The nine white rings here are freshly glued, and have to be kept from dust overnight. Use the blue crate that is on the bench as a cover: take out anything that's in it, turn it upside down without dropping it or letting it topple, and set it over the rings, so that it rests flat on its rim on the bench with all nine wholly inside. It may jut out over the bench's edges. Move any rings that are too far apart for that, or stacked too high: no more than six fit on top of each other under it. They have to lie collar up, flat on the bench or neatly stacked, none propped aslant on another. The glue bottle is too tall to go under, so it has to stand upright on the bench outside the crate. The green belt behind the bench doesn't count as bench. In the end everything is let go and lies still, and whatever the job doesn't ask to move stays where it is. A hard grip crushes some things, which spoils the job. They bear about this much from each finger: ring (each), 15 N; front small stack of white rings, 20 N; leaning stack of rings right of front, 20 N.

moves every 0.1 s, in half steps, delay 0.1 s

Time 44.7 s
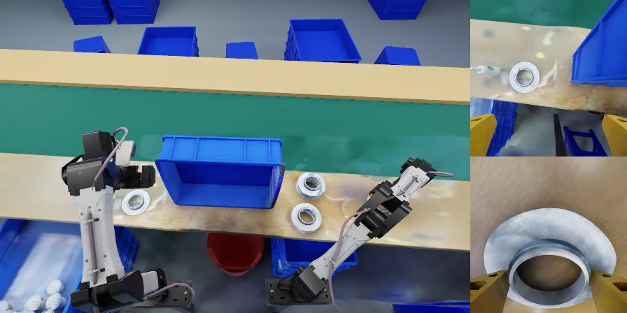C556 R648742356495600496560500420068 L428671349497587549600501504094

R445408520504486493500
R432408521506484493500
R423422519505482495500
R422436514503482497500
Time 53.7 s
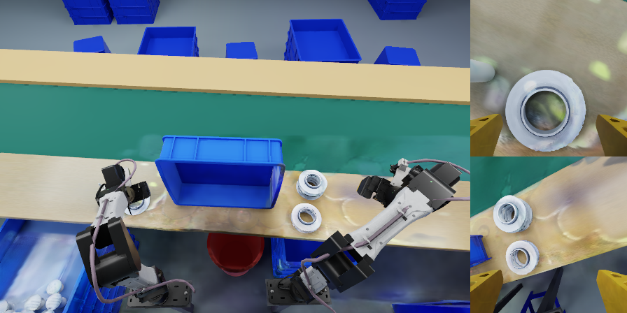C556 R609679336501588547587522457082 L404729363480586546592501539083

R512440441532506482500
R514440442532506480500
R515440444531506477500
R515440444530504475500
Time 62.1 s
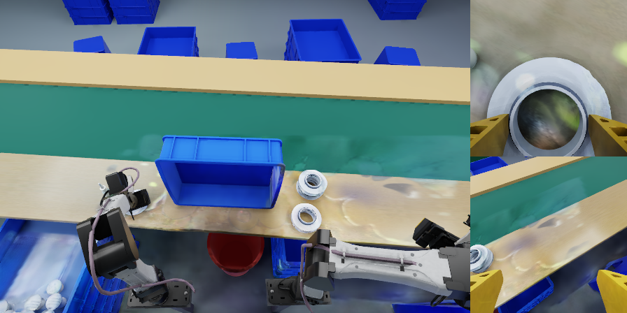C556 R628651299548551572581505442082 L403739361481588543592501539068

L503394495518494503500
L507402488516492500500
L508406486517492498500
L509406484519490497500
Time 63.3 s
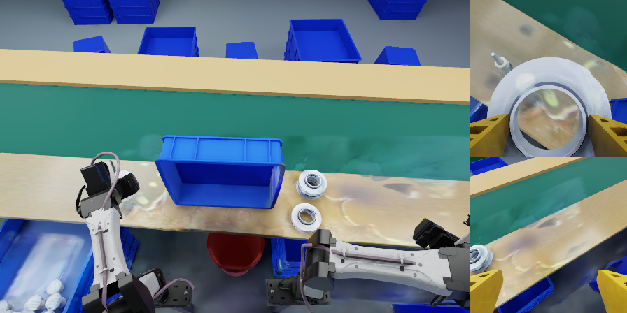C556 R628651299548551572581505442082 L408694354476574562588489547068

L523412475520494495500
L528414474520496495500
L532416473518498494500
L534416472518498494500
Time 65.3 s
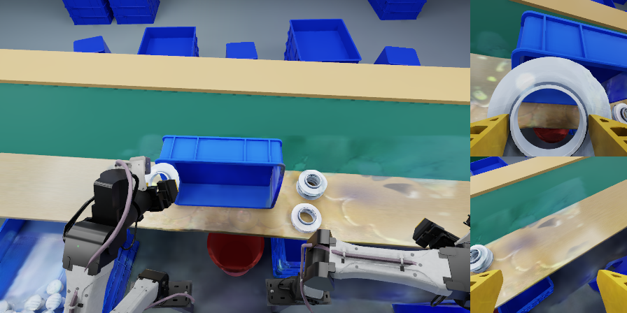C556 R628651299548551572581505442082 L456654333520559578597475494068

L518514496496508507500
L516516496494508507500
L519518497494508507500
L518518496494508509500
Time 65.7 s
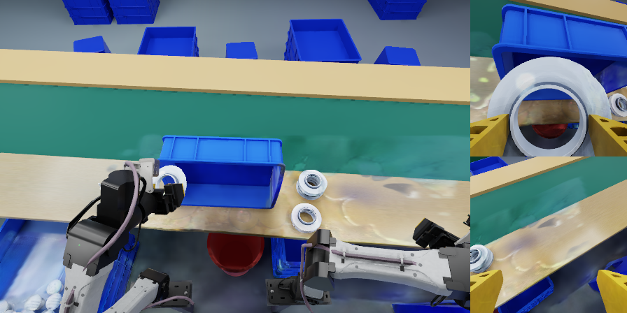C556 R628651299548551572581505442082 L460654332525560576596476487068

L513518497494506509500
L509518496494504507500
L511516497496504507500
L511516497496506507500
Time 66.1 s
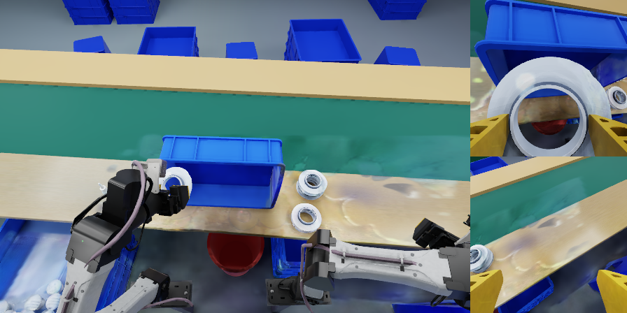C556 R628651299548551572581505442082 L463655332529562573596477482068

L504516499496502507500
L500516500494500507500
L498516501495498505500
L498514501497498505500
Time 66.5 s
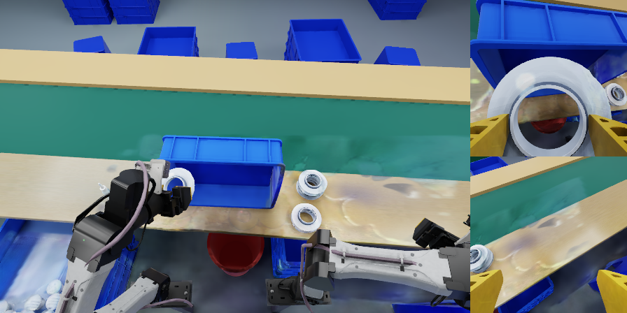C556 R628651299548551572581505442082 L465656331530562572595478480068

L498512499497498505500
L496512499497498505500
L496512499
L498510501
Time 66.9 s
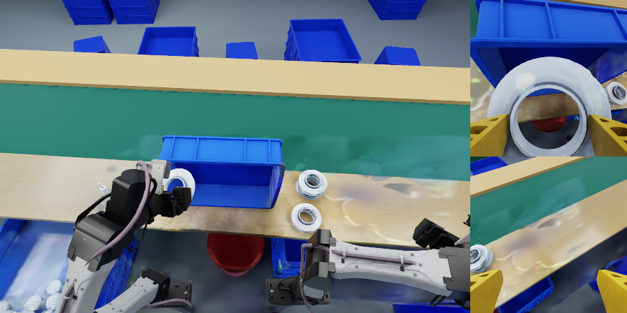C556 R628651299548551572581505442082 L465656331529563572596479480068

L498508501
L500508500
L500508500
L500506500
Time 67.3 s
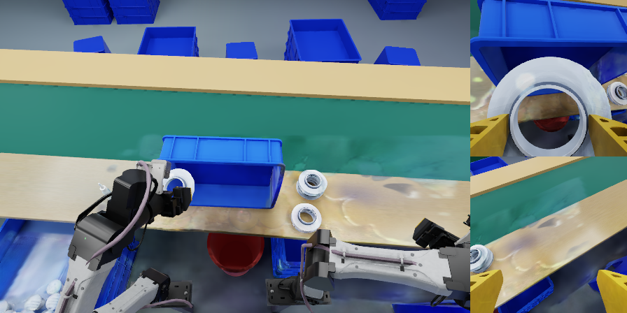C556 R628651299548551572581505442082 L464656331528564572596480481068

L500504500
hold
L528512495497514503500
L557520488494526509500
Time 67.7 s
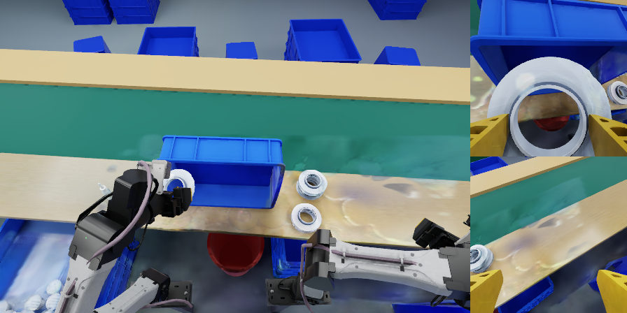C556 R628651299548551572581505442082 L465657331528564571596480480068

L576530487493534512500
L577532490492534514500
L573532491494530515500
L575530491496528514500
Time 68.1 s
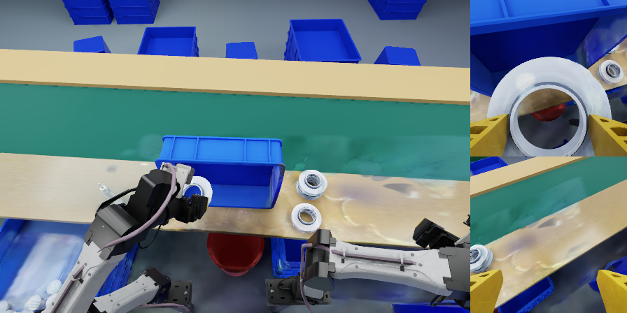C556 R628651299548551572581505442082 L477662329537570561591485462068

L574530493498526514500
L574530495498524514500
L575534497498522514500
L573532499499522512500
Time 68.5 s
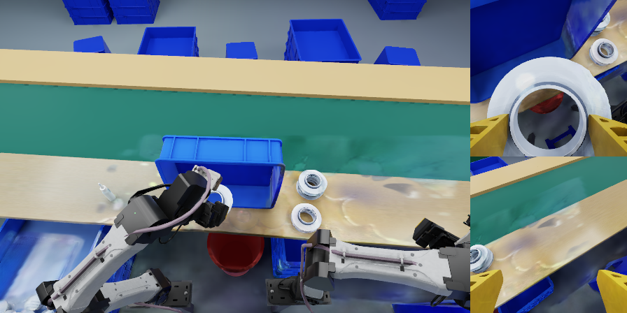C556 R628651299548551572581505442082 L491669327539577551585491448068

L573534499499520512500
L573536499498518514500
L575536499501518513500
L576532504503516511500
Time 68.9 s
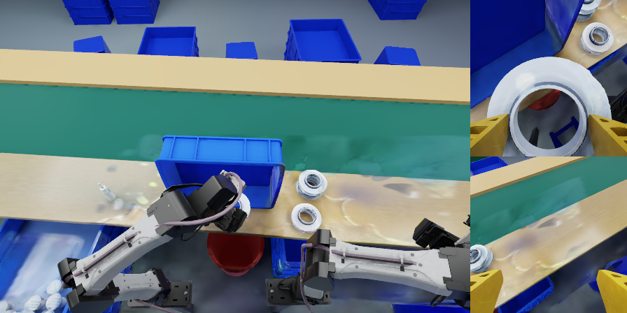C556 R628651299548551572581505442082 L504678326537582543579496439068

L575526506504514507500
L577526506504514507500
L578522509505514505500
L580518509505512503500
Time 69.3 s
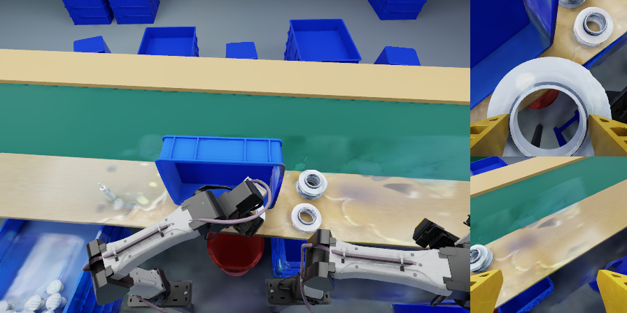C556 R628651299548551572581505442082 L515687325533586538575501433068

L580518511506512502500
L582520512504510499500
L581522513504508499500
L581524513504508499500
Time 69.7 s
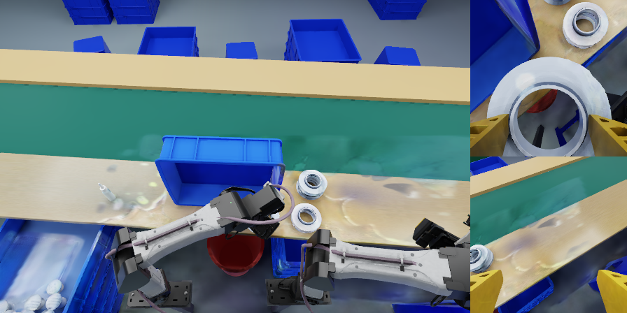C556 R628651299548551572581505442082 L527695326531588535571503429068

L581526515505508497500
L580526517505506497500
L580528519505506497500
L581528522505506495500
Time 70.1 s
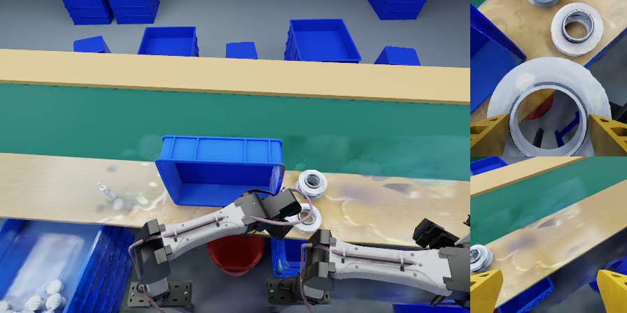C556 R628651299548551572581505442082 L539703328530589534569505427068

L581530524504504493500
L580530526504504493500
L580530527504502493500
L576528526504502493500
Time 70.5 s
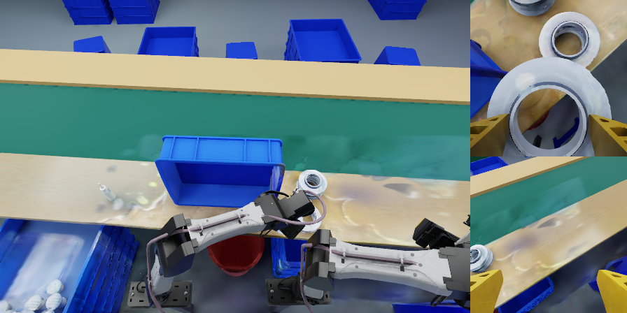C556 R628651299548551572581505442082 L550712331530589534568505427068

L559514520502502492500
L551508520503502490500
L549502519503502488500
L547504519503502488500
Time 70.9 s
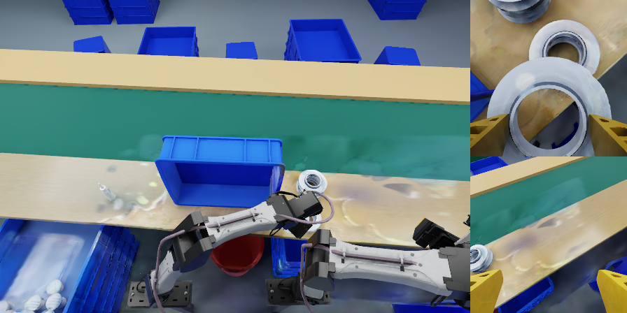C556 R628651299548551572581505442082 L557718334531589534568505427068

L541506517502502492500
L537504516500502492500
L531494515500502492500
L528492512500502492500
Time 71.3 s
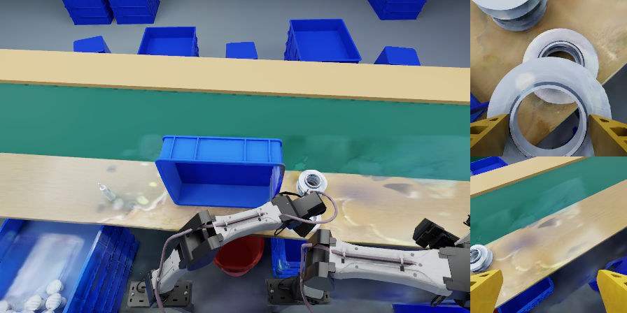C556 R628651299548551572581505442082 L560722335532588534568504427068

L530492512501502490500
L532496513501502490500
L532498513500502492500
L530498510500502492500
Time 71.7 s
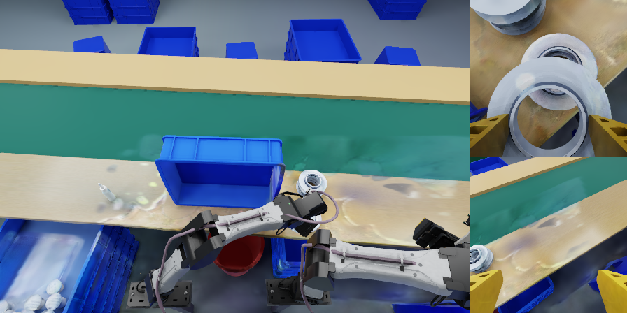C556 R628651299548551572581505442082 L562723336532588535568504427068

L527492509500502492500
L523488506500502492500
L523486506500502492500
L521486506500502492500
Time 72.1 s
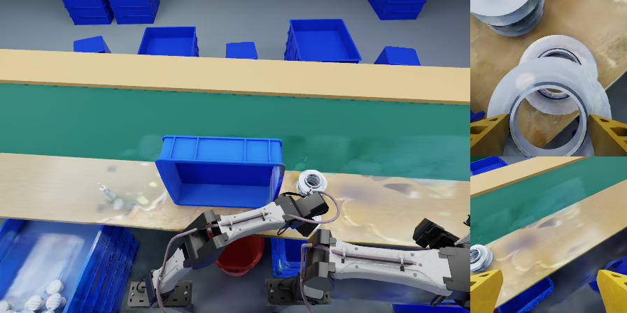C556 R628651299548551572581505442082 L563724337532588535568504427068

L521488506500502492500
L519488507500502492500
L515490504500502494500
L510494503
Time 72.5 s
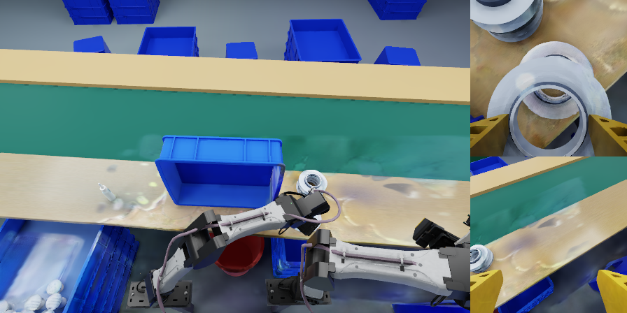C556 R628651299548551572581505442082 L565722337535587535568503426068

L505498503
hold
hold
hold
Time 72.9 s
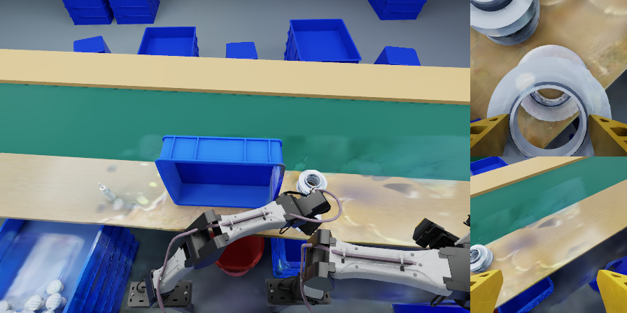C556 R628651299548551572581505442082 L566722337536587534567501426068

L499498504
hold
hold
hold
hold
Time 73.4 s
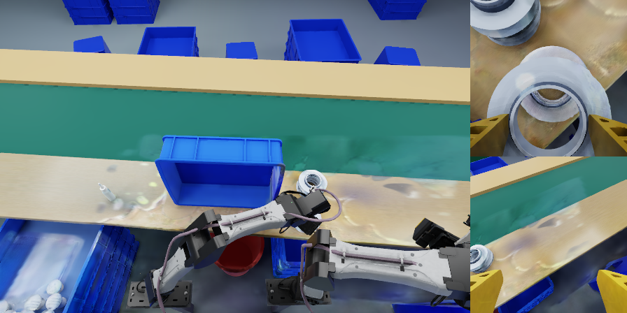C556 R628651299548551572581505442082 L566722337536587534567501426068

hold
L507510506
L515520512
L523528516
L524530519
L517518513
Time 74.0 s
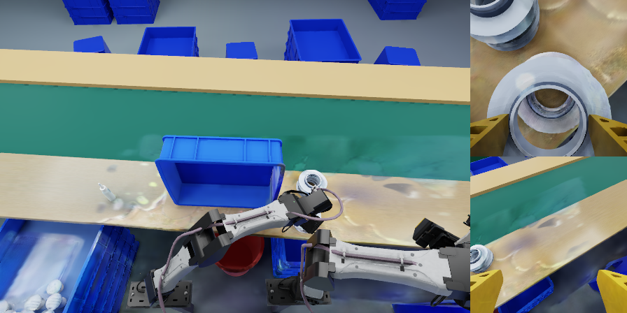C556 R628651299548551572581505442082 L569725340536587535568502426068

L514514510
L514512510
L514514510
L505514505
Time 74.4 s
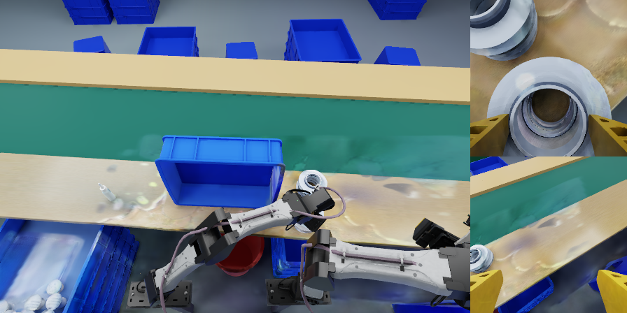C556 R628651299548551572581505442082 L573727342537586535568501426068

L498518499
L497516497
L497520497
L497526497
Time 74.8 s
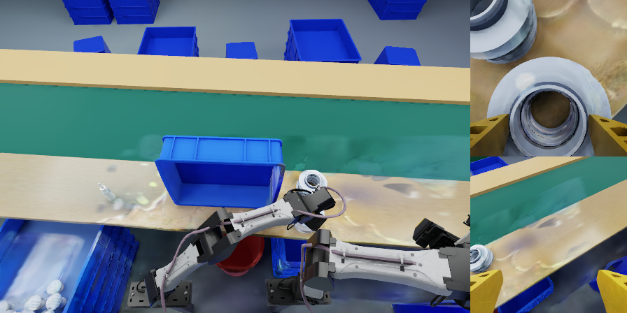C556 R628651299548551572581505442082 L573728343537586535568501426068

L495532497
L489532493497500505500
L486532492496500507500
L486530492495500509500
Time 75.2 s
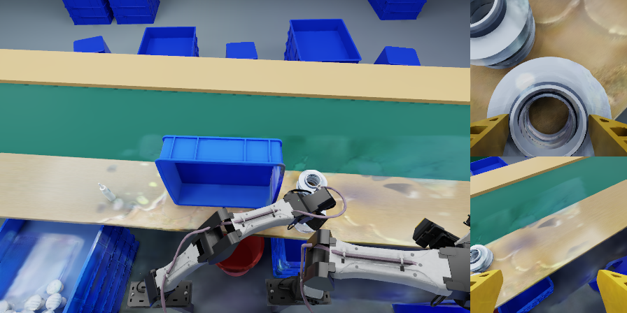C556 R628651299548551572581505442082 L575728344539585536568500426068

L486528492496500507500
L486526492496500507500
L486524492496500507500
L489518495
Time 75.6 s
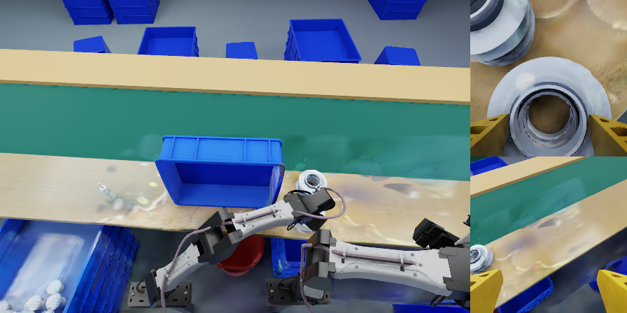C556 R628651299548551572581505442082 L574730343538586535568501426068

L493512496
L493510496
L495508497
L497506497
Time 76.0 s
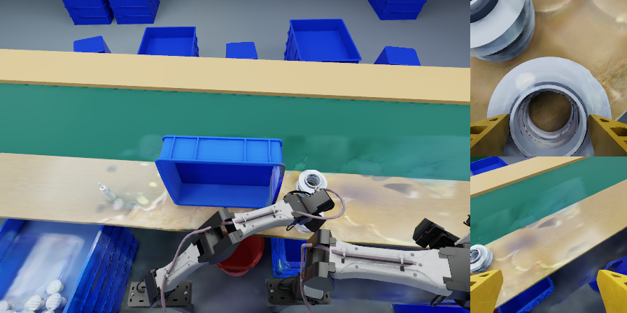C556 R628651299548551572581505442082 L573732343536586535567501426068

hold
hold
L498502499500500500515
L498502499500500500515
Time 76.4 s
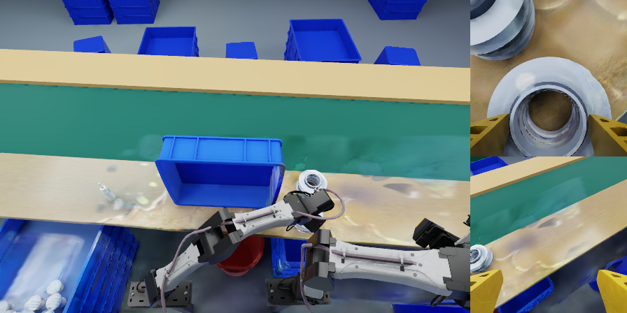C556 R628651299548551572581505442082 L573732343536587535567501426068

L500502500500500500508
hold
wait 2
L501472498
L501442498
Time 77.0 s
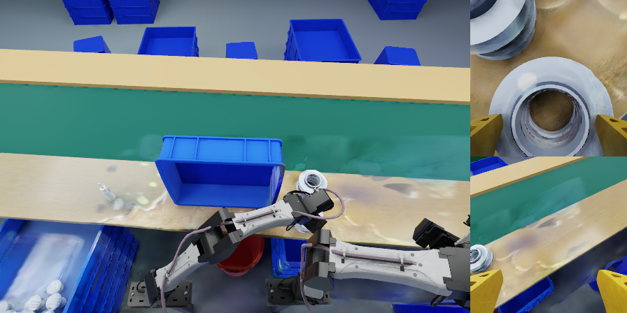C556 R628651299548551572581505442082 L573732343536587535568502426082

L499412496503496497500
L504390499509492488500
L494380498513482481500
L478364496519472476500
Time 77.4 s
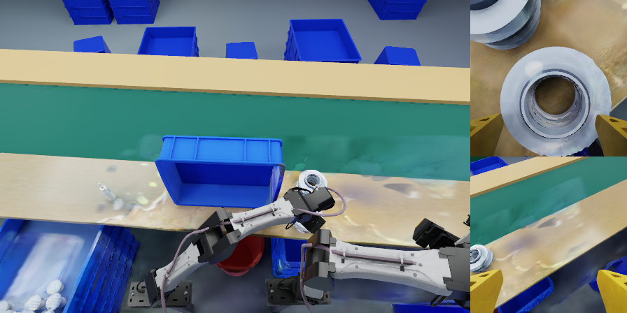C556 R628651299548551572581505442082 L569729341530590532569503427082

L463348492525464467500
L457344491529460462500
L445360496527456462500
L437378502525452461500
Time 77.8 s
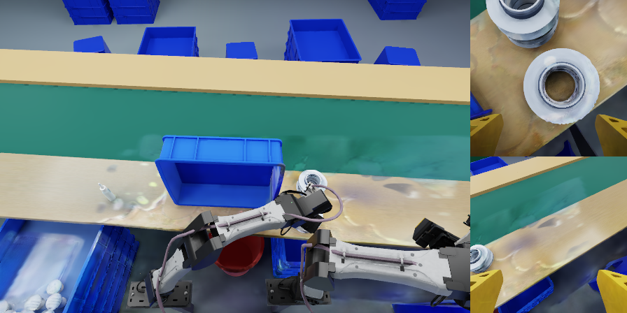C556 R628651299548551572581505442082 L563715339533584544578501438082

L433392509525450461500
L432396513523450459500
L434396515524452457500
L431398517525454455500
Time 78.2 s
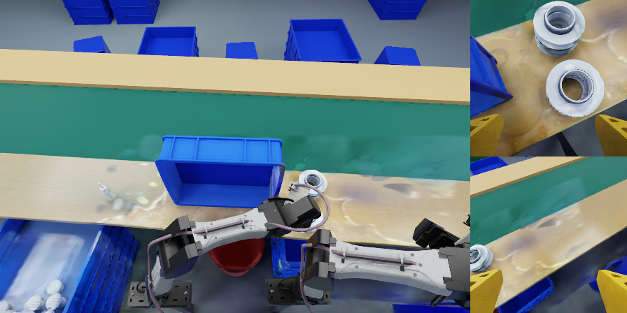C556 R628651299548551572581505442082 L553706339534574558589493456082

L431400517523454452500
L431404517523456452500
L434406515523456452500
L432408513523458452500
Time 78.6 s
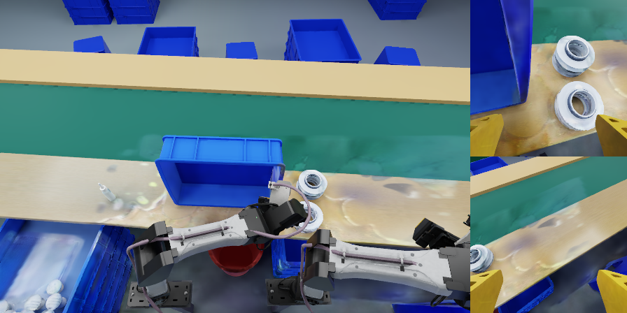C556 R628651299548551572581505442082 L543698341535561571594478473082

L433412511521458452500
L431412511521458452500
L433414511522460450500
L431416509522460450500
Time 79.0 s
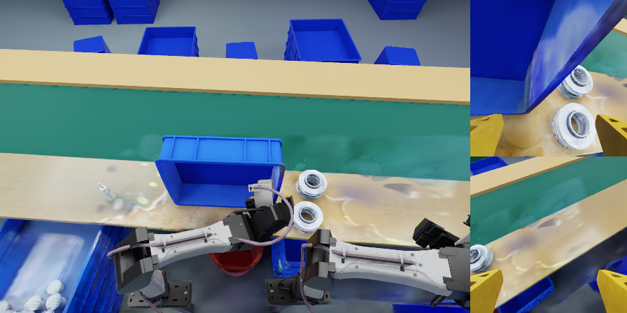C556 R628651299548551572581505442082 L534691342532548582591460488082

L431420509520460449500
L432422507520460449500
L432424507518462449500
L430426506518462449500
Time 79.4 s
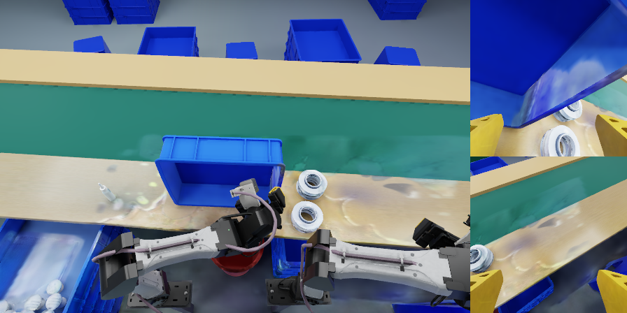C556 R628651299548551572581505442082 L526685343526534590581442499082

L430426506518464447500
L430428506518464447500
L428432506518464449500
L428432506516462448500
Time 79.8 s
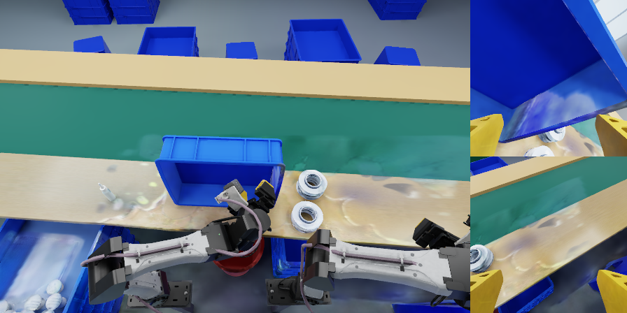C556 R628651299548551572581505442082 L518679344519522596565424505082

L428436506516462448500
L428436506517464444500
L426440505516464446500
L426442507516464448500
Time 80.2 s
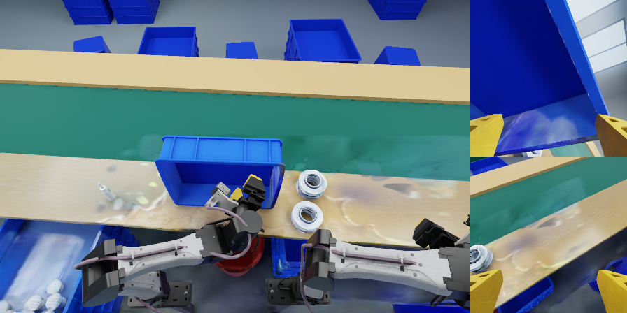C556 R628651299548551572581505442082 L511673345509512599544411507082

L438452506512472462500
L443456505512474464500
L445456504512474464500
L445456504512474464500
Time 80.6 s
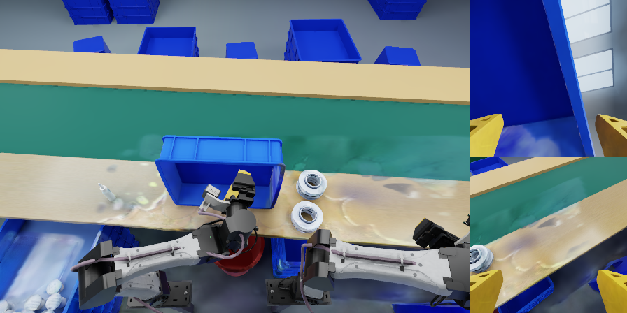C556 R628651299548551572581505442082 L505670346500507600529405507082

L454462502508480471500
L456464501507482475500
L458464501509484475500
L458460501509484473500
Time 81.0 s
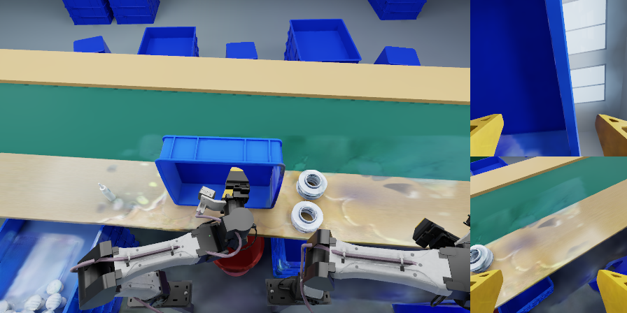C556 R628651299548551572581505442082 L501668347492505600517402506082

L459462499509484473500
L459462499509484473500
L461464500509484475500
L466468497507486481500
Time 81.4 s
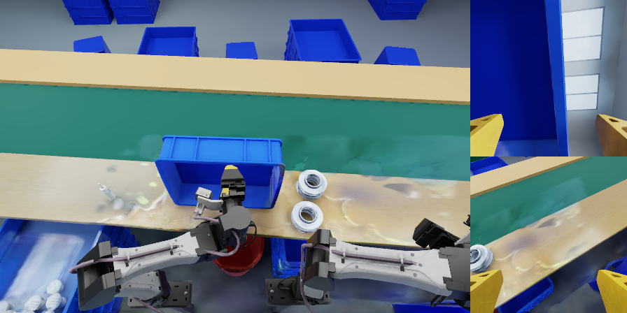C556 R628651299548551572581505442082 L499666348487503599508400504082

L472470497506490485500
L474472495506492487500
L476472496505494489500
L478474496505494489500
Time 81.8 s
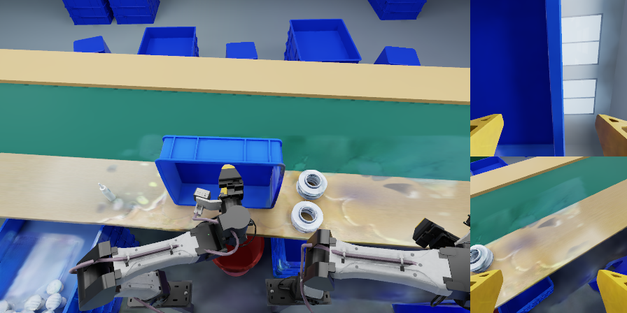C556 R628652299548551572581505442082 L497665348485502599505400503082

L480478497503494490500
L488486499
L496490501
L499490502
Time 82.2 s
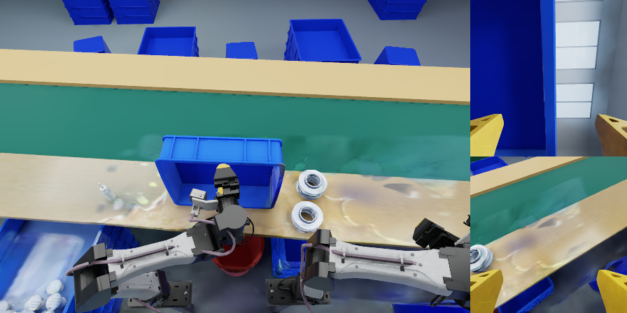C556 R628651299548551572581505442082 L495663347482502598502400502082

L502490501
L502490501
L502490501
L502494501
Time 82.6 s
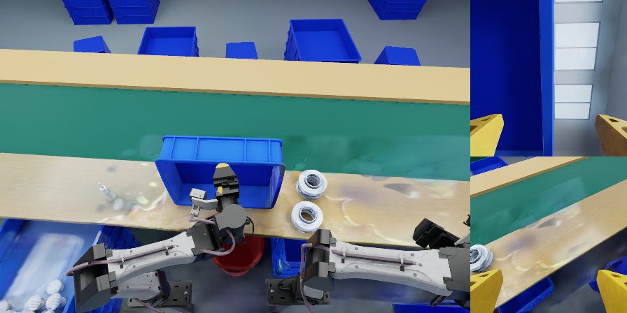C556 R628651299548551572581505442082 L495663347482502598500400502082

hold
hold
hold
L498502516500502500468
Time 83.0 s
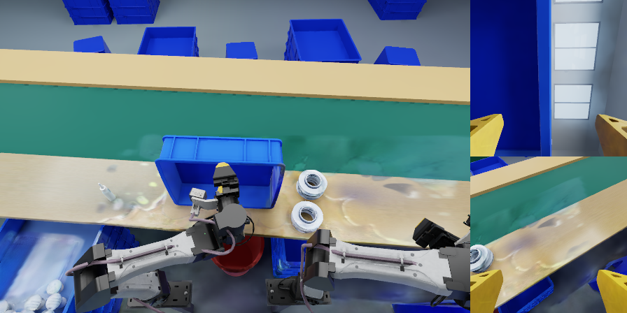C556 R628652299548551572581505442082 L495662347482502598500400502082

L496502532500502500468
L497506543500502500484
L504508547
L514510535499508504500
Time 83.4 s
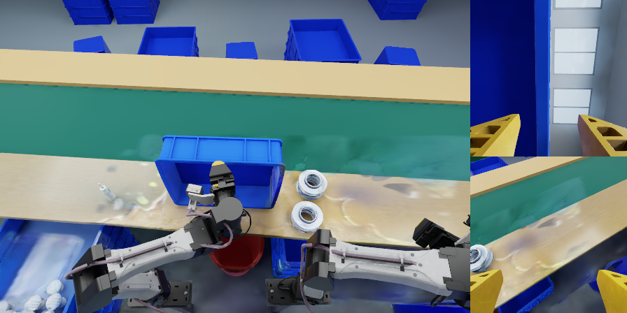C556 R628652299548551572581505442082 L491662352478501598498400501050

L518514534498510506500
L518512532498510506500
L516512533498508506500
L519512524498508506500
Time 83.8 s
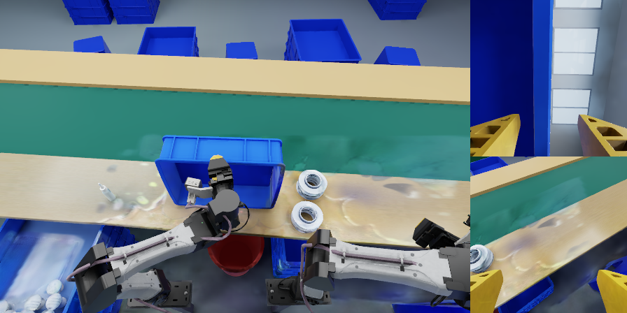C556 R628652299548551572581505442082 L490662357479501598498400501050

L519510522498508506500
L517510521498506506500
L514508524498506506500
L514510524498506506500
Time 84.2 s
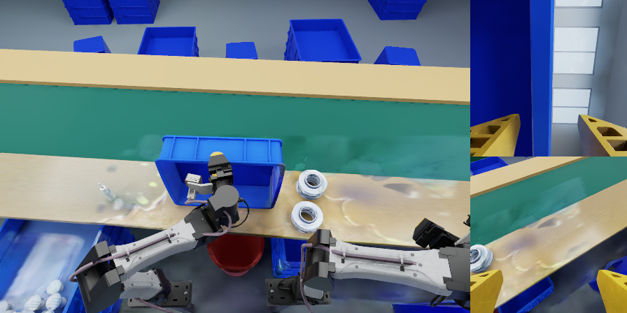C556 R628652299548551572581505442082 L490662359479501598498400501050

L514510524498506506500
L515510521498506506500
L517510515498506506500
L518510511499506504500
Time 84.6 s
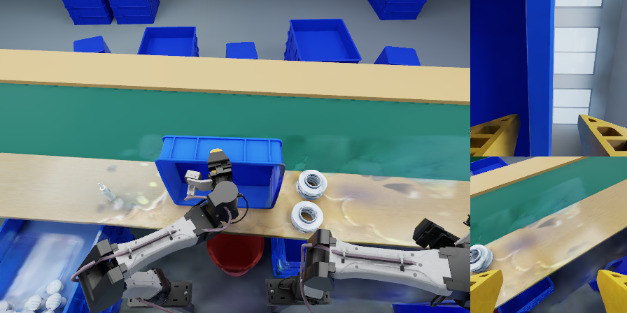C556 R628652299548551572581505442082 L490662362479501598498400501050

L516510509499506504500
L516510509498506506500
L515510506498506506500
L513510506498504506500
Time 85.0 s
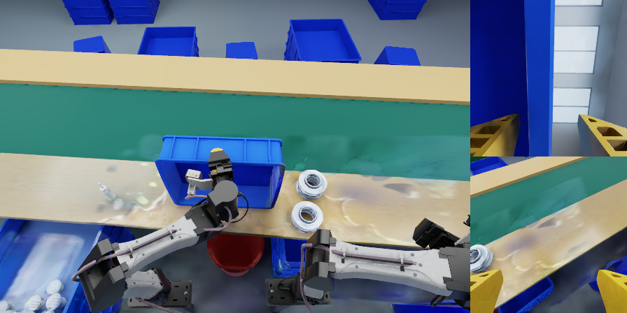C556 R628652299548551572581505442082 L491662363480501598499400501050

L508506502
L504504501
hold
hold
